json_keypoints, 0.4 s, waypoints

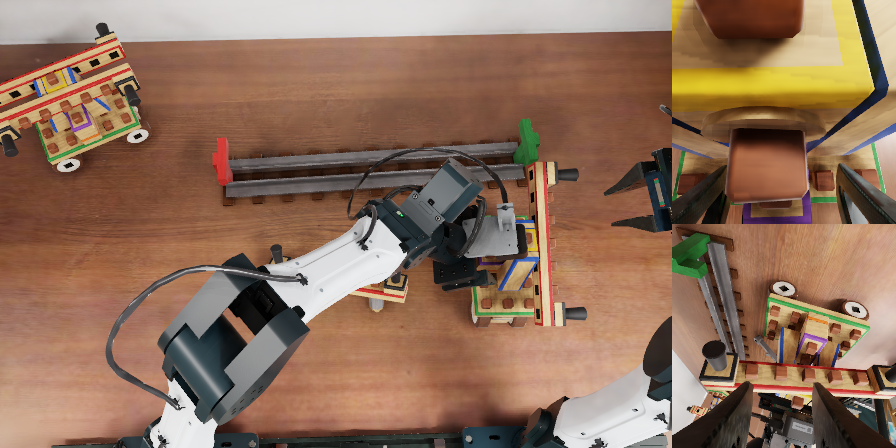R 297 -342 229, 13 46 -88, -97 -14 -21, 38. L 268 -193 110, -2 -71 -70, -100 3 1, 67. Camera 31 29 898, 35 0 -94, -3 -100 -1
{"right": {"points": [281.3, -397.1, 334.4, 325.2, -338.1, 235.2, 268.6, -346.0, 222.7]}, "left": {"points": [271.0, -107.5, 194.1, 224.6, -191.6, 110.0, 311.5, -194.1, 109.5]}}

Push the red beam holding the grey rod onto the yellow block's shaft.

{"right": {"points": [281.4, -397.2, 334.4, 325.5, -338.0, 235.3, 268.3, -346.0, 222.7]}, "left": {"points": [271.9, -108.9, 192.7, 226.9, -192.8, 107.7, 314.0, -194.4, 107.8]}}
